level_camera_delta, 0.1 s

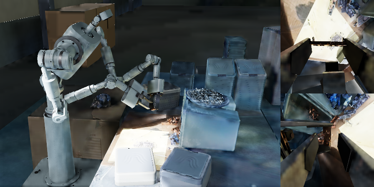R 53 718 1761, 74 64 21, -41 68 -61, 37. L 87 744 1781, -9 88 -46, 47 -38 -80, 60. Camera 921, 0 34 94, 100 0 0

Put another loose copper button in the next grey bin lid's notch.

R503499511497501500499 L494497494499493502489
